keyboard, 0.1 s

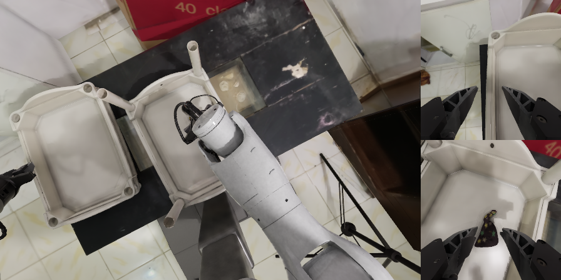R -39 679 91, -26 94 24, 69 0 72, 49. L -551 626 -56, -25 87 43, 92 7 38, 47. Camera 767, 0 100 4, 100 0 0

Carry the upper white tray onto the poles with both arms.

R> a6 r2 w1 j1
